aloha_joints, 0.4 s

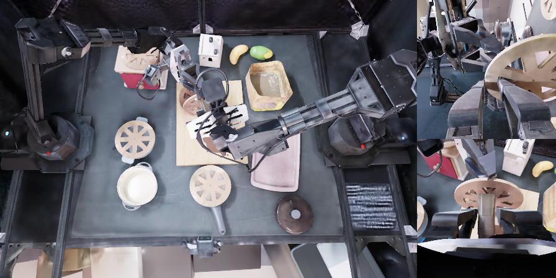R joints 16 13 2 -51 77 102, 30 -15 190, 71 25 -66, 32 -95 -1, 24. L joints 38 30 7 -87 94 -144, 82 -1 201, -85 -52 1, -1 0 -100, 16. Camera -282 -15 874, 32 0 -95, -2 -100 -1
[0.663, 0.516, 0.129, -1.520, 1.636, -2.510, 0.26, 0.277, 0.224, 0.042, -0.885, 1.350, 1.777, 0.41]

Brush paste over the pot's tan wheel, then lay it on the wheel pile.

[0.663, 0.516, 0.129, -1.520, 1.636, -2.510, 0.00, 0.260, 0.243, 0.031, -0.882, 1.347, 1.775, 0.00]
